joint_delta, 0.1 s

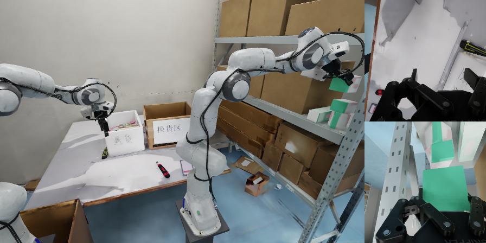R joints -62 6 -29 -84 -12 138 18, -28 -1134 623, -20 -74 -65, 97 -25 -1, 71. L joints -23 7 -12 -110 2 117 35, 483 50 277, 0 0 -100, 95 31 0, 88. Camera -607 -98 808, 86 -29 -41, -32 -95 0

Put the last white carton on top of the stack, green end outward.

R458605508626590474452459 L500500500500500500500501
